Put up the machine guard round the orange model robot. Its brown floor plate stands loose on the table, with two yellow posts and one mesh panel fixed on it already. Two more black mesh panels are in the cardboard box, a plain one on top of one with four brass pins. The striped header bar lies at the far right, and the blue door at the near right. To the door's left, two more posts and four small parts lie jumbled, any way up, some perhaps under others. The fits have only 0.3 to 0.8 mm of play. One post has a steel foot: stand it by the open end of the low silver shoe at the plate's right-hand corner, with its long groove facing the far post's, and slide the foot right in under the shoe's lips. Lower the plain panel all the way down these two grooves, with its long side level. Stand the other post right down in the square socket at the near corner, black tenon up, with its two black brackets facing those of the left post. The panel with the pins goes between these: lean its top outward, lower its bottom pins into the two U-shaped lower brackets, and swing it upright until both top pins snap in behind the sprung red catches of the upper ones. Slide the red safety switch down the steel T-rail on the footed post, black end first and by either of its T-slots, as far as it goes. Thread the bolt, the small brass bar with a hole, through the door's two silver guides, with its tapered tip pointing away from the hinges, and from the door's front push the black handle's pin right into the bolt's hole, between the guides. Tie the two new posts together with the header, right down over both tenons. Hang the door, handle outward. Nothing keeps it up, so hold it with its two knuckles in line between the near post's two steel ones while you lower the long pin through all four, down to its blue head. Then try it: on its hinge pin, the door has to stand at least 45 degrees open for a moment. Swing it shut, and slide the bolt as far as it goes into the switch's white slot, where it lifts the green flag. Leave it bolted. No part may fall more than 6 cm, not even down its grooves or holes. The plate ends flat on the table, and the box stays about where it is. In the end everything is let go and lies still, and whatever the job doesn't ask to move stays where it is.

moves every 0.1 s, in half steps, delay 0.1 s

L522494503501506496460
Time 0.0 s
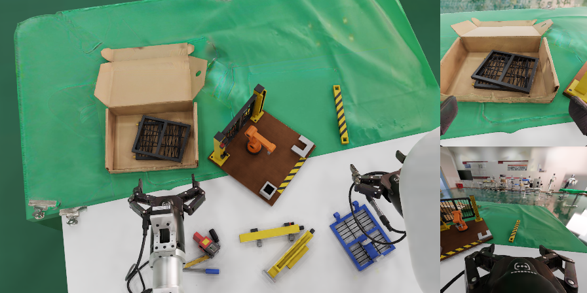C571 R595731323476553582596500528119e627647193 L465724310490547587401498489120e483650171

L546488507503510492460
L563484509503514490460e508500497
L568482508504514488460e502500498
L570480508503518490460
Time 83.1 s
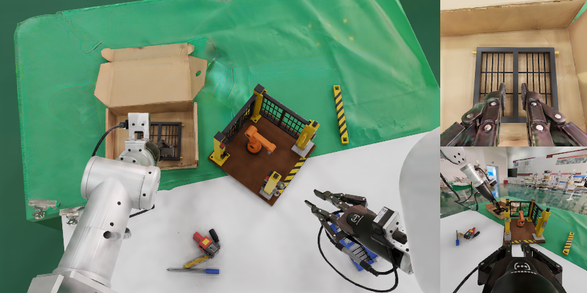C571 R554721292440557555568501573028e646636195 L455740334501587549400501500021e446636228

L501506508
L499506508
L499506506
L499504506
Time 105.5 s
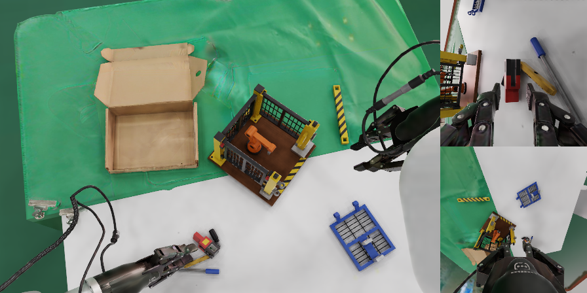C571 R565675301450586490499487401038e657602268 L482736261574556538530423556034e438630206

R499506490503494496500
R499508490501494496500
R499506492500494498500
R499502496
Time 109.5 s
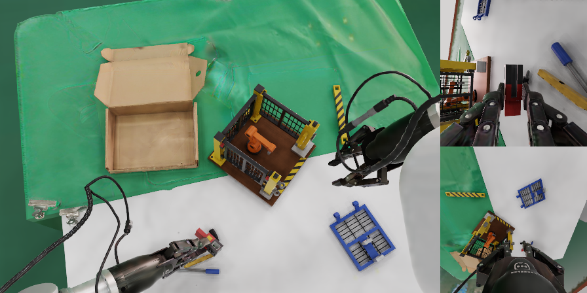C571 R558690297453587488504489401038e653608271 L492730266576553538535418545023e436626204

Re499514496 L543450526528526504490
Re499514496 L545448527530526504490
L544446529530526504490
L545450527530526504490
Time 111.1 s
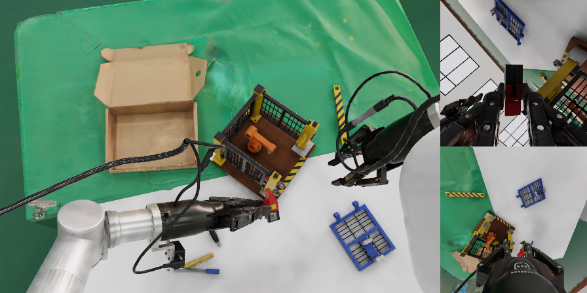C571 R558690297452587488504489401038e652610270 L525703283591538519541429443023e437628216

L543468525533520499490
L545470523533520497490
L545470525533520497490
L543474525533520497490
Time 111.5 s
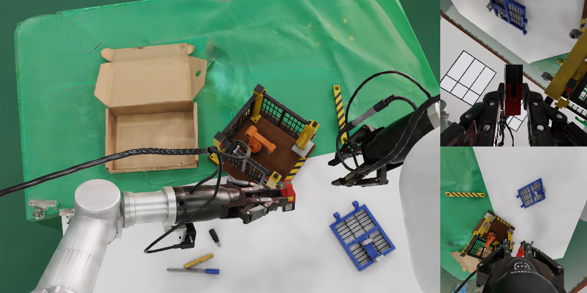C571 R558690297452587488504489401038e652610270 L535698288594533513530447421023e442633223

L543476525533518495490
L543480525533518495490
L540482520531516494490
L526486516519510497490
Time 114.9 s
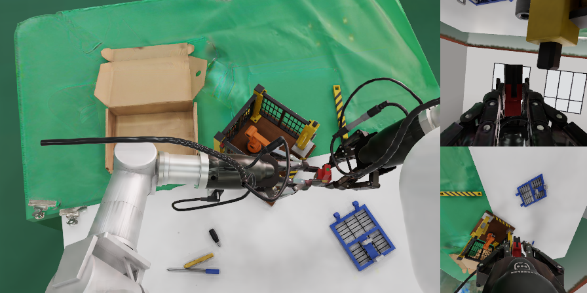C571 R556694296451586488502488401038e652612270 L551691297597524503506488401023e455639239

R498508500
R496508497
R494508497
R495512495
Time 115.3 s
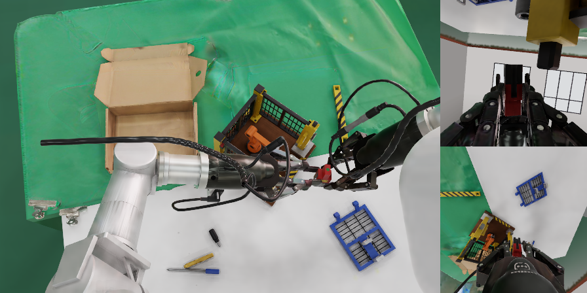C571 R555696296450586488501487401038e652613270 L551691297597524503506488401023e455639239

R496508497
R494508497
R494510499
R494510497
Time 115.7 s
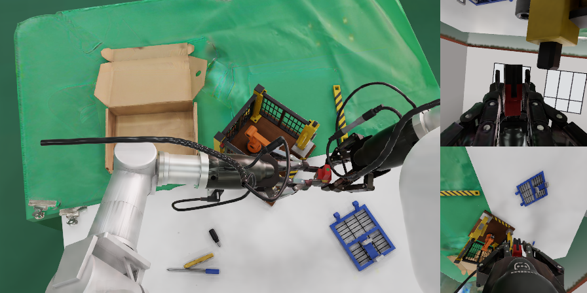C571 R554698296450586488501487401038e651614270 L551691297597524503506488401023e455639239

R496508497
R496506497e494514497
R498504498500500500484e496512497
R496500497500500500484
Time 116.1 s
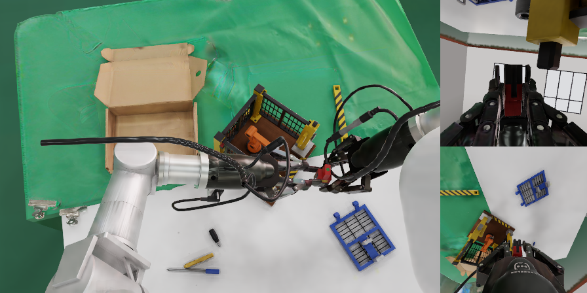C571 R554699296451586488501487401034e650615270 L551691297597524503506488401023e455639239

R498500500500500500488
hold
hold
hold
R498500500500500500474
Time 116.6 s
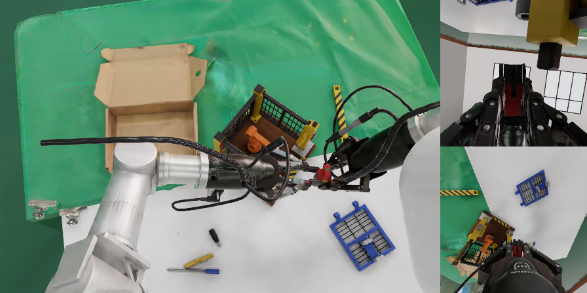C571 R554699296451586488501487401026e650616269 L550691297597524503506488401023e455639239

hold
hold
hold
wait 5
L500498500500500498514
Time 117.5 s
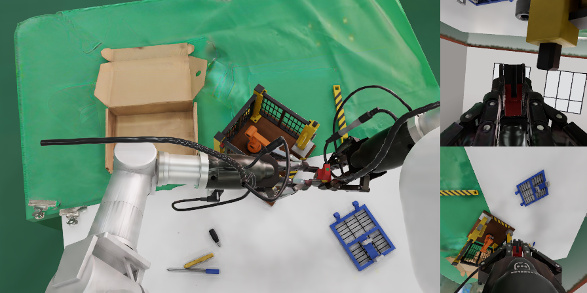C571 R553699296451586488501487401025e650616270 L550691297597524503506488401023e455639239

L500498500500500498510
L500500500500500500508
R502500500500500500477 L496504499
R502500500500500500477 L496504499
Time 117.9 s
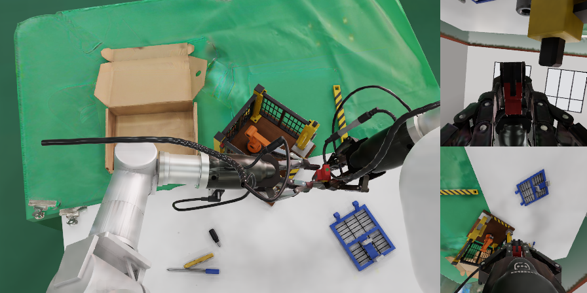C571 R553699296451586488501487401023e650616270 L551691297597523502505488401032e455639239

R504500501500500500477 L498504500
hold
L488500500
L478496499
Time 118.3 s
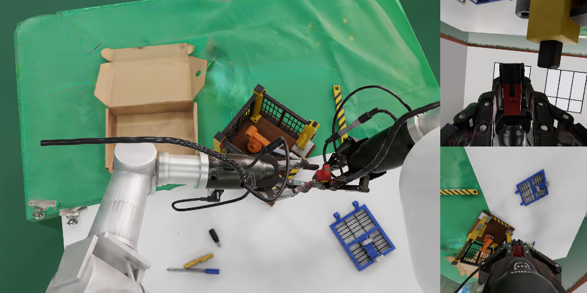C571 R553699296451586488501487401023e650616270 L550691297597524502505488401032e454639239

L459490502
L449484503
R504486513500508498490 L447488518504490503500
R509474524503516494490 L451492529508484503500
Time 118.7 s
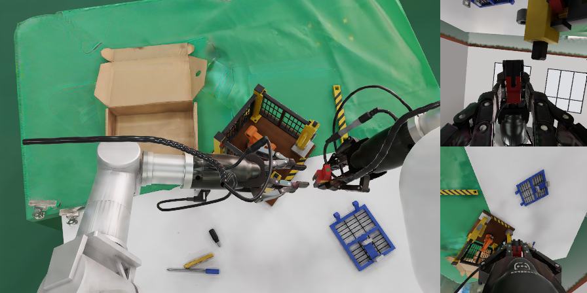C571 R554699296451586488500486401023e650615270 L542689297597524504507488401032e452637238

R514462544507524491490 L458496538514476504500
R516458555507530491490 L462498551515470506500
R509472538505518495490 L480498527510482503500
R509504538505520497490 L482496528510482503500
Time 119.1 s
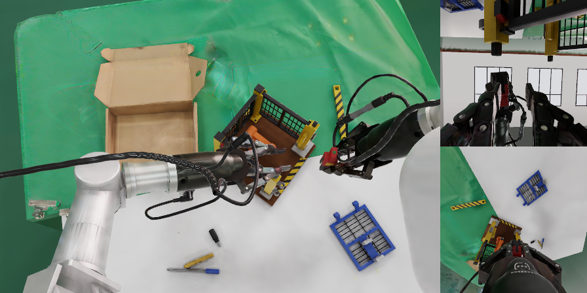C571 R556692305455589500480490402023e652612270 L533689306594526523524498403032e445636227

R512528552507532495490 L469498548515472506500
R511544550507532497490 L459498543515472508500
R508552542506528499490 L461498531509474507500
R506546529504522499490 L468498524507480505500
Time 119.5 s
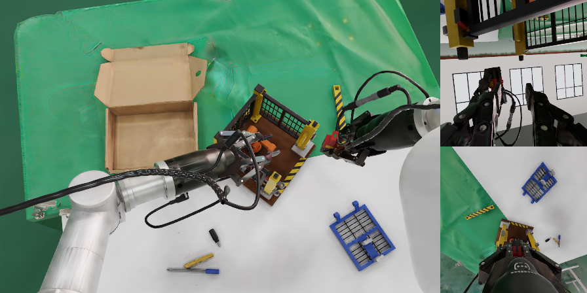C571 R559698316458590514460496408023e652613269 L526689315587528542541508409032e442634219

R500544530504522503490 L459496518507480509500e476474460
R498548544507528505490 L442494522506474513500e469462453
R500538526504520503490 L458498510502482512500
R494526511501512504490 L461496506502482510500
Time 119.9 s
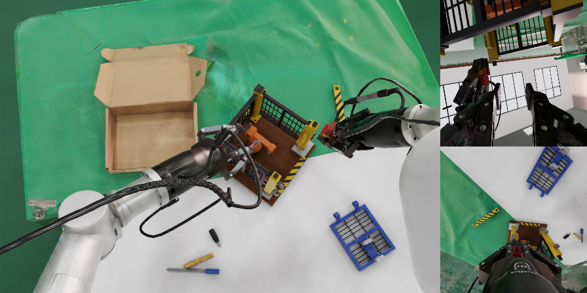C571 R560707324461588526444499417023e651618267 L516688320576532557555516418032e438629211

R495518521503514505490e494526489 L441492514504476515500
R496514514502510502490e493524491 L454496507502482512500
R494506501 L458498498500484512500
L440504493497478518500
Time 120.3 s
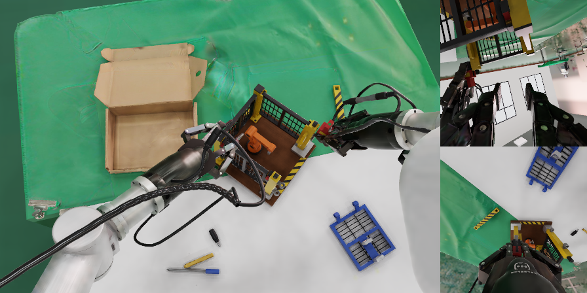C571 R560710327461587530438499422023e650622265 L506688323564537568564523427032e434623204

L455504491498484514500
L462506482496488514500
L447514476493484519500
L455510477493486517500
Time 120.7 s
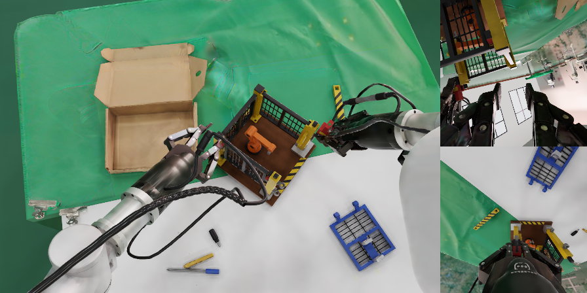C571 R560710327461587530438499422023e650622265 L492690320547547575571531436032e431613199

L462516470492488515500
L453522465489488519500
L459520466489490517500
L469526461490492515500
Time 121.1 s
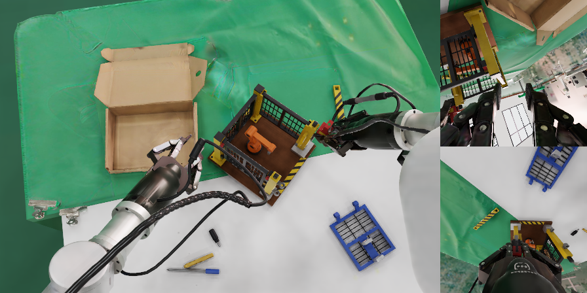C571 R560710327461587530438499422023e650622265 L483693315534557575572536440032e428603197

L471536453487494516500
L473538452487494516500
L476536454488496514500
L481542449486498512500
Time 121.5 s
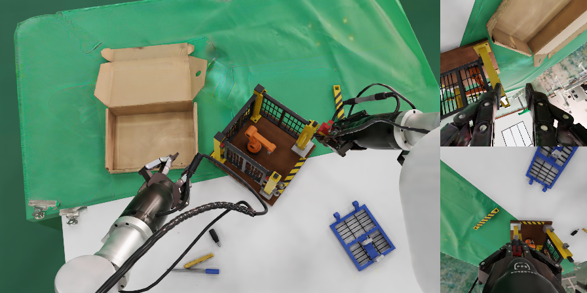C571 R559710327461587530438499422023e650622265 L476701305523567571570539440032e427597198

L477544448486498514500
L487526468491498509500
L490524470491498507500
L485530463490498511500
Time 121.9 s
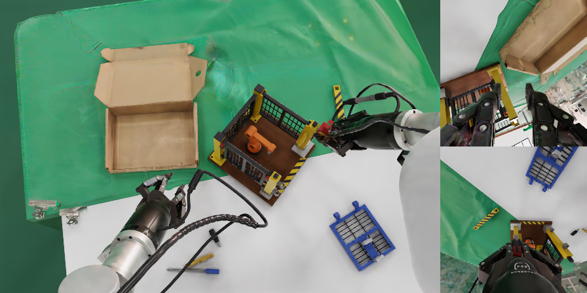C571 R559710327461587530438499422023e650622265 L472708297516574565568540438032e427596199

L485532463490498511500
L493526469491498507500
L494520475493498505500
L500510488
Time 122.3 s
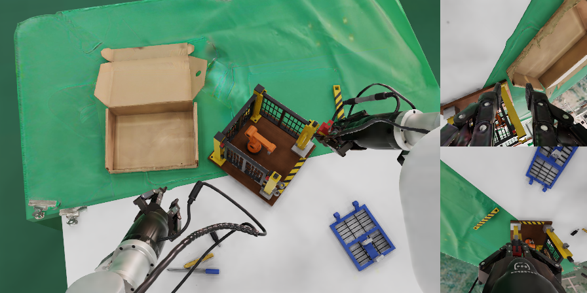C571 R559710327461587530438499422023e650622265 L469713291511578561566540437032e427596199

L501510490498500502500
L500510488497500504500
L498510486
L500508488496500501500
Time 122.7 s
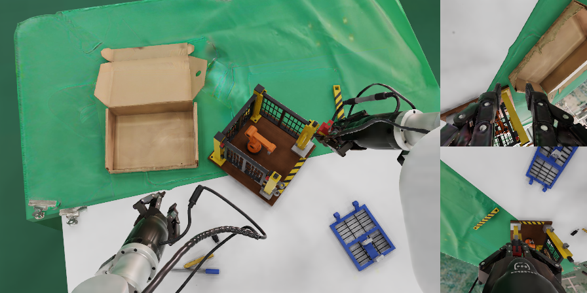C571 R559710327461587530438499422023e650622265 L468715289508580560565541436032e427597199

L500510488
L499504496500500502500
L499508492498498502500
L499510490
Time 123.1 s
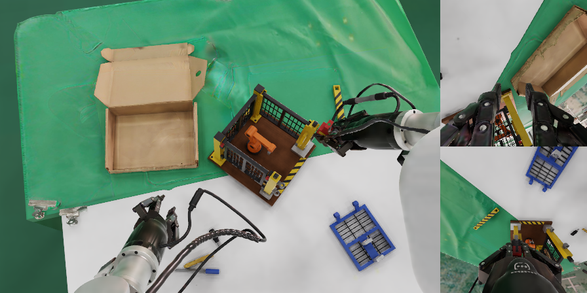C571 R559710327461587530438499422023e650622265 L467717286506581558565541436032e427598198

L503504496
L503502496
L504500499
hold
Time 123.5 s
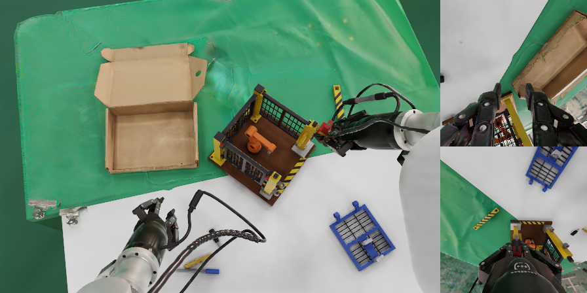C571 R559710327461587530438499422023e650622265 L467717286506581558565540436032e427598198

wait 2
R500504502
R498506502500500498490
R500508502
R498508500
R502506500
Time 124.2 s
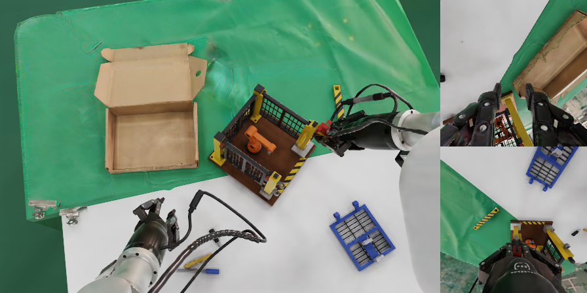C571 R559711328462587530438500422023e649623266 L467717286506581558565540436032e427598198

R500506500
R500506500
R500506500
R500506498
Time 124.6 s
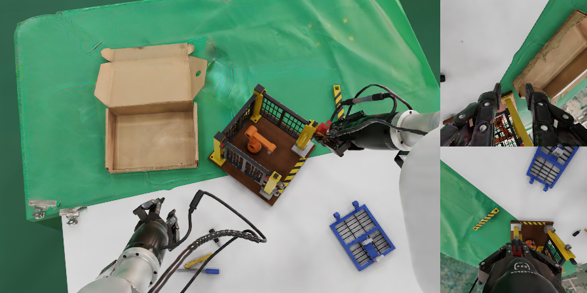C571 R559712328462587530438500422023e649623266 L467717286506581558565540436032e427598198

R502506498
R502506500
R502508500
R500510500
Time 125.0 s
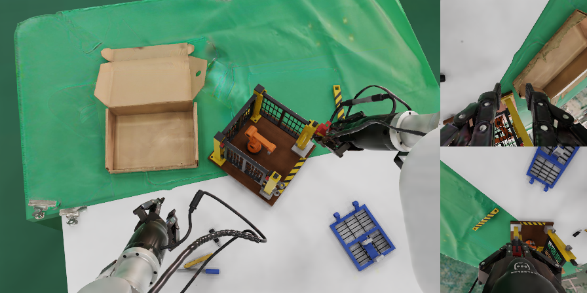C571 R559713328462587530438500422023e649623266 L467717286507581558565540436032e427598198

R500512498
R500512500
R502512500
R500512500
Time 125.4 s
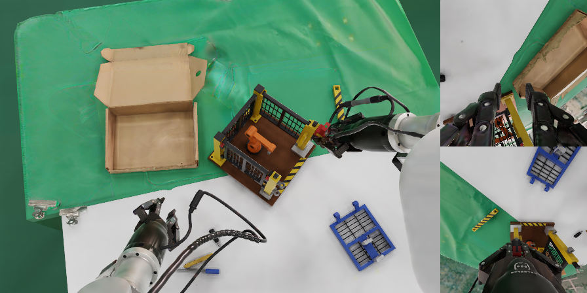C571 R559715328462587530438500422023e648624265 L467717286507581558565540436032e427598198

R500512498
R500510498
R502512500
R502512500
